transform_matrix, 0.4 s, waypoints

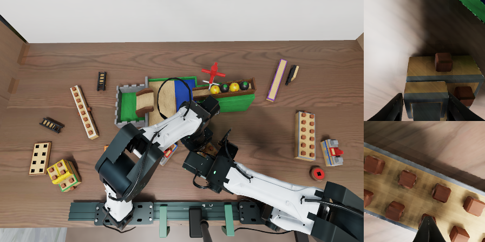R 161 -80 57, 30 -16 -94, -48 -88 0, 0. L 232 -17 47, -20 -17 -97, 62 -78 0, 38. Camera 60 37 806, 34 2 -94, 0 -100 -2
right matrix: 0.826 -0.479 0.298 0.161 -0.450 -0.878 -0.163 -0.080 0.340 0.001 -0.941 0.057; gripper: 0.000
left matrix: 0.756 0.623 -0.200 0.232 0.601 -0.782 -0.165 -0.017 -0.260 0.005 -0.966 0.047; gripper: 0.038

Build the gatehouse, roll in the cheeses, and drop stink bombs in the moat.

right matrix: 0.826 -0.479 0.297 0.161 -0.450 -0.878 -0.163 -0.080 0.339 0.001 -0.941 0.057
left matrix: 0.755 0.624 -0.199 0.232 0.602 -0.781 -0.166 -0.018 -0.259 0.005 -0.966 0.047; gripper: 0.018
